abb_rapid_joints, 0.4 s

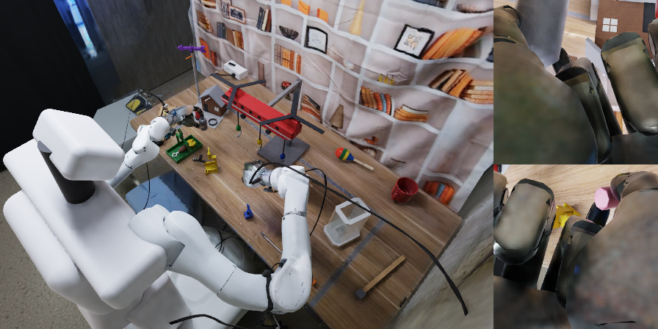R joints -15 -71 -42 -123 -111 50 -45, 453 -94 190, 65 33 -68, 46 -89 1, 11, tips -38 -151 238, -39 -170 239, -18 -139 143, 9 -133 147, 29 -139 138. L joints 77 14 6 -141 71 50 -34, 495 299 178, 52 -31 -79, 62 77 11, 34, tips -14 153 233, -15 196 232, 1 151 133, 23 148 131, 42 154 122. Camera -56 -562 1185, 42 43 -80, 72 -70 0
T_ROB_R: MoveAbsJ [-15.3,-70.6,-41.8,-122.6,-110.8,50.2,-45.5], vmax, fine, tool0;
T_ROB_R: g_MoveTo 10.6;
T_ROB_R: Set_thumb [-38.1,-151.3,238.4];
T_ROB_R: Set_index [-38.9,-170.4,239.2];
T_ROB_R: Set_middle [-17.8,-138.6,143.2];
T_ROB_R: Set_ring [9.4,-133.4,147.4];
T_ROB_R: Set_little [29.1,-138.6,138.4];
T_ROB_L: MoveAbsJ [76.9,13.5,5.7,-141.4,71.4,49.8,-34.3], vmax, fine, tool0;
T_ROB_L: g_MoveTo 34.3;
T_ROB_L: Set_thumb [-14.2,152.6,232.7];
T_ROB_L: Set_index [-15.3,195.8,232.2];
T_ROB_L: Set_middle [1.2,150.7,133.0];
T_ROB_L: Set_ring [22.8,147.7,131.4];
T_ROB_L: Set_little [41.7,153.9,122.1];

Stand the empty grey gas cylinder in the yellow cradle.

T_ROB_R: g_MoveTo 0.0;
T_ROB_R: Set_thumb [-38.2,-151.0,238.6];
T_ROB_R: Set_index [-38.8,-170.2,239.1];
T_ROB_R: Set_ring [9.4,-133.4,147.3];
T_ROB_L: MoveAbsJ [87.8,16.1,1.5,-148.9,64.5,42.6,-32.5], vmax, fine, tool0;
T_ROB_L: g_MoveTo 15.6;
